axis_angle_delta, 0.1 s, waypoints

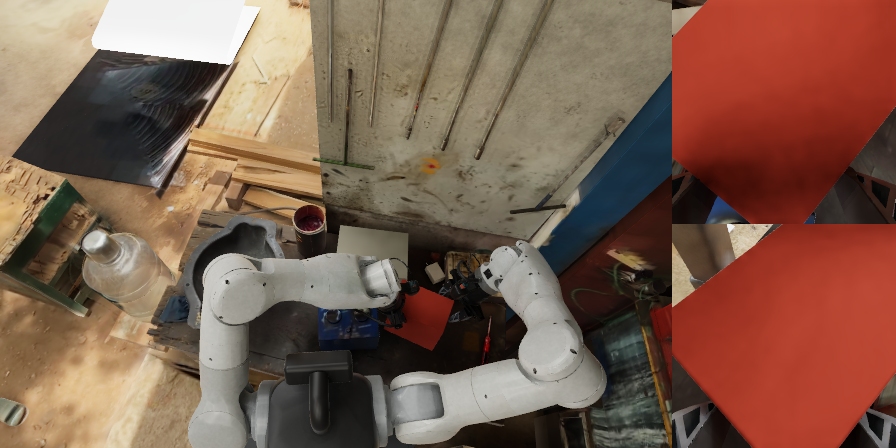R 264 -337 252, -15 51 -85, 96 27 -1, 50. L 270 -200 259, 6 -33 -94, -98 -19 0, 58. Camera -99 -34 1329, 52 -1 -86, -4 -100 -1

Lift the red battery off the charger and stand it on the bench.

right position: 0.3 -0.1 -0.6; rotation: 0.86 -0.44 0.26 2.6; gripper: 3.9
left position: -0.3 -3.2 0.3; rotation: -1.00 -0.05 0.07 3.3; gripper: 4.7
